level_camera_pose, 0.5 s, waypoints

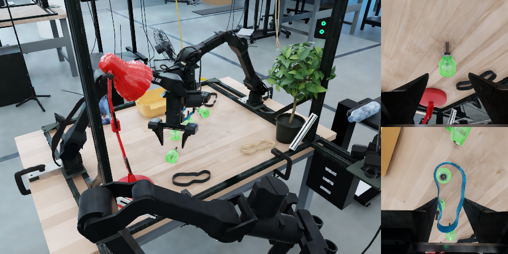R -15 674 1210, -1 100 0, 94 1 -35, 48. L -76 709 999, -5 97 -23, 96 -1 -27, 79. Camera 784, 0 53 85, 100 1 0
R496668553499600500594501465048 L481677500495597477596499473079

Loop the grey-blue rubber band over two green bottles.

R494668552500600500591500458037
